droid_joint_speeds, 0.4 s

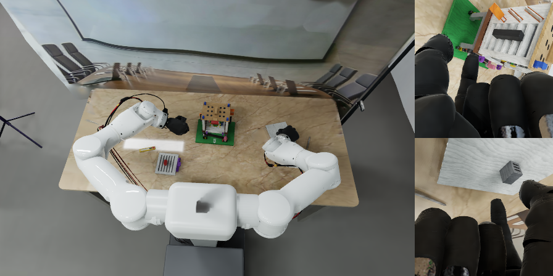R joints -14 -38 -33 -83 72 36 -60, 533 -413 76, 67 25 -70, -31 95 4, 31, tips 5 -126 189, 9 -166 190, -3 -130 114, 11 -124 105, 25 -126 96. L joints 6 -40 15 -81 111 -16 56, 500 139 181, 52 -4 -85, -22 -97 -9, 24, tips -14 140 200, -13 162 187, -25 138 99, -4 131 97, 12 130 94. Camera -166 -34 1308, 47 3 -88, 5 -100 -1

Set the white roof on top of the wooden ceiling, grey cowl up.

[-0.03, -0.03, 0.00, 0.04, 0.00, 0.01, -0.04, 0.65, 0.000, 0.000, 0.000, 0.000, 0.000, 0.000, 0.000, 0.000, 0.000, 0.000, 0.000, 0.000, 0.000, 0.000, 0.000, 0.00, 0.00, 0.00, 0.00, 0.00, 0.00, 0.00, 0.74, 0.000, 0.000, 0.000, 0.000, 0.000, 0.000, 0.000, 0.000, 0.000, 0.000, 0.000, 0.000, 0.000, 0.000, 0.000]
